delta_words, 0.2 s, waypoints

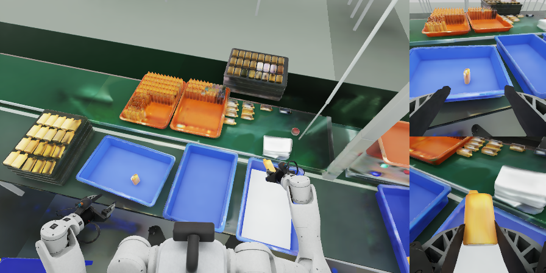R 373 1092 555, -20 68 70, 96 0 27, 40. L -407 1030 365, 36 56 74, 91 -3 -42, 82. Camera 1285, 2 82 57, 100 -3 0

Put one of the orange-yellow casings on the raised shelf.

R left 20 up 60 away 80 tipnear 2 cw 6 tipright 1 close 28
